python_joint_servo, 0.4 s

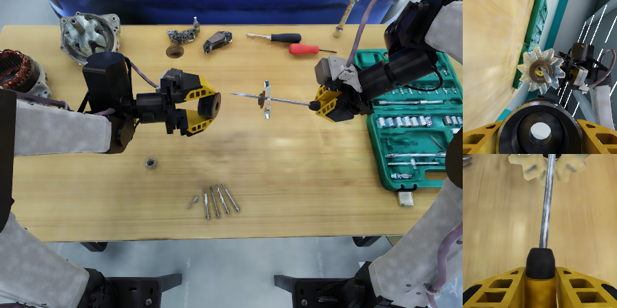R joints -12 118 92 -75 -40 -107, 369 -196 98, -1 66 -75, 100 3 1, 22. L joints -5 108 44 39 73 -85, 356 39 123, 18 -98 -13, 34 -6 94, 54. Camera 64 -3 550, 40 -1 -92, 0 -100 1
right.servo_j([-0.204, 2.062, 1.612, -1.308, -0.694, -1.868])
right.gripper.move(0.022)
left.servo_j([-0.087, 1.877, 0.760, 0.684, 1.278, -1.486])
left.gripper.move(0.054)

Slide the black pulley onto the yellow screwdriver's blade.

right.gripper.move(0.000)
left.servo_j([-0.178, 1.868, 0.761, 0.822, 0.992, -1.493])
left.gripper.move(0.040)
